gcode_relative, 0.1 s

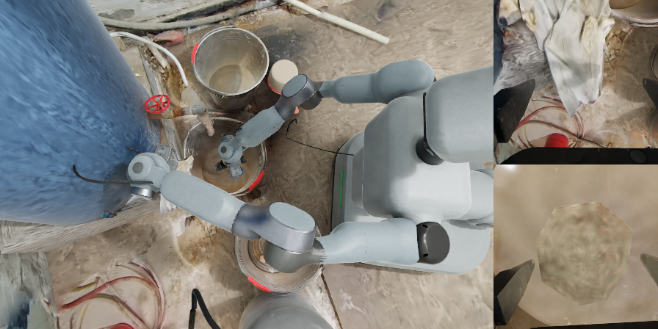R 524 -81 51, 5 -2 -100, 91 42 4, 101. L 674 124 505, 6 -1 -100, -99 9 -6, 97. Camera 408 255 1516, 3 -24 -97, -99 -11 0

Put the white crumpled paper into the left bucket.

T1 G91 G1 X0.0 Y0.0 Z0.0 A0.0 B0.0 C0.0 S101.1
T2 G91 G1 X2.9 Y-0.7 Z-9.9 A0.1 B0.1 C0.1 S92.8
